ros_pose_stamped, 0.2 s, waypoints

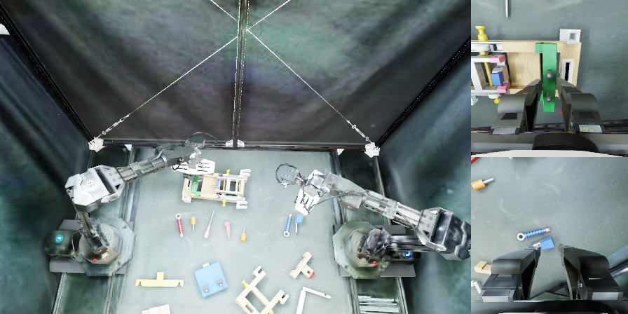R 138 -222 184, 11 17 -98, 86 -51 1, 22. L 241 150 99, -1 -2 -100, 10 100 -2, 18. Camera -215 28 1236, 44 -2 -90, 1 -100 3
right_pose: {position: {x: 0.1376, y: -0.2223, z: 0.1837}, orientation: {x: -0.863, y: -0.495, z: -0.090, w: 0.049}}
right_gripper: {position: 0.0217}
left_pose: {position: {x: 0.2412, y: 0.1499, z: 0.0986}, orientation: {x: -0.048, y: -0.999, z: 0.011, w: 0.003}}
left_gripper: {position: 0.0179}

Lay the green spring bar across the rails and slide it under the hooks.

right_pose: {position: {x: 0.1375, y: -0.2225, z: 0.1837}, orientation: {x: -0.863, y: -0.495, z: -0.091, w: 0.050}}
right_gripper: {position: 0.0220}
left_pose: {position: {x: 0.2438, y: 0.1563, z: 0.0835}, orientation: {x: -0.042, y: -0.999, z: 0.001, w: -0.001}}
left_gripper: {position: 0.0039}
